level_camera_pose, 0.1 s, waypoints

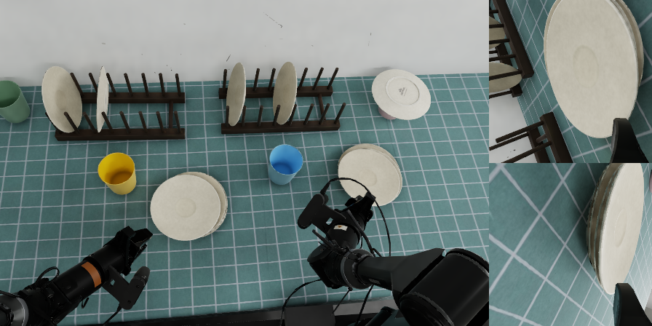R 309 808 286, 47 58 67, 34 -82 46, 28. L -135 824 205, 52 60 60, -39 80 -46, 28. Camera 910, 8 90 42, 100 -9 0
R577702321547558567534418546028 L466706301552560560461580454028

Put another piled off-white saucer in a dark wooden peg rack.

R577702321546557568533418546028 L466707301552561560461579453028
